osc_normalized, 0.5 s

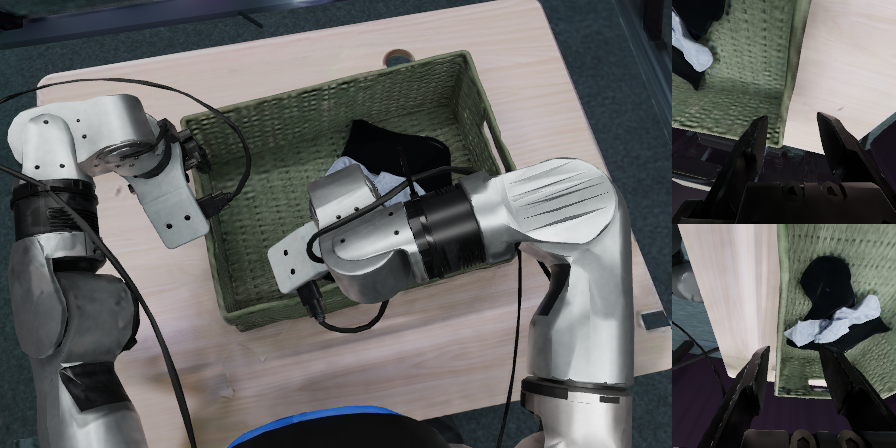R 246 -76 153, 3 -19 -98, 99 16 0, 44. L 385 115 142, 20 -10 -97, -19 97 -14, 46. Camera 83 -2 734, 33 -7 -94, -20 -98 0

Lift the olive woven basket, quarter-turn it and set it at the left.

[-0.041, 0.024, -0.022, -0.070, 0.001, 0.050, -0.08, -0.021, -0.015, -0.024, 0.146, 0.028, -0.103, -0.08]
